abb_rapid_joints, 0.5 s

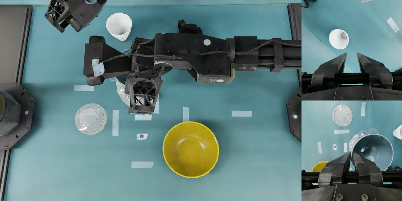R joints -4 19 -17 -1 68 -3, 29 53 206, 4 34 -94, 100 0 4, 2. L joints 41 -4 19 -8 64 90, 232 177 174, 5 -23 -97, -69 69 -20, 25. Camera -168 -15 779, 28 5 -96, 2 -100 -4
T_ROB_R: MoveAbsJ [-4.2,19.3,-17.3,-1.3,67.7,-3.2], vmax, fine, tool0;
T_ROB_R: g_MoveTo 1.7;
T_ROB_L: MoveAbsJ [40.8,-3.9,18.6,-7.6,63.5,90.3], vmax, fine, tool0;
T_ROB_L: g_MoveTo 25.1;

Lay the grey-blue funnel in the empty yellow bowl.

T_ROB_R: MoveAbsJ [-4.9,17.1,-23.1,2.1,74.1,-3.6], vmax, fine, tool0;
T_ROB_R: g_MoveTo 0.0;
T_ROB_L: g_MoveTo 25.8;
